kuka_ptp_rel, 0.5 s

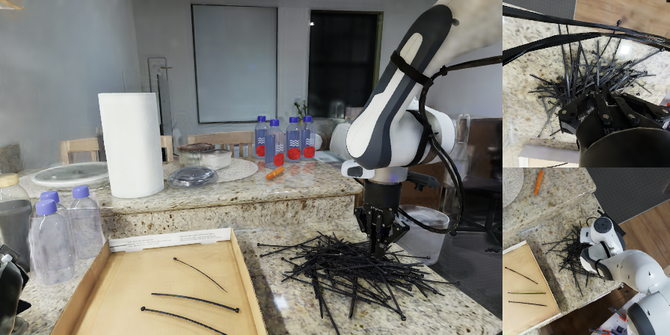R joints -5 1 -9 -149 2 151 -105, 428 -113 45, 0 0 -100, -100 0 0, 14. Camera 1 412 399, 87 -42 -25, -44 -90 -1

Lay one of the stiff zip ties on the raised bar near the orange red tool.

PTP_REL {A1 -0.03, A2 0.28, A3 -0.05, A4 0.10, A5 0.13, A6 0.17, A7 -0.19}
GRIP(13.8)
